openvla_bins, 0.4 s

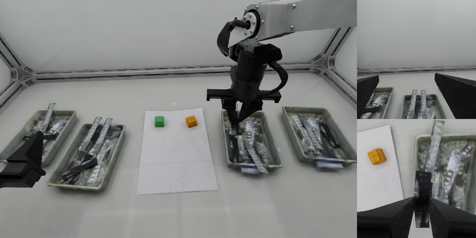R 152 0 468, 3 69 72, 100 4 -7, 21. L -304 33 324, 3 -73 68, 100 0 -4, 88. Camera 456, -3 -68 -73

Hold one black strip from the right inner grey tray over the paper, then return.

169 135 138 128 128 128 30 128 128 128 128 128 128 255
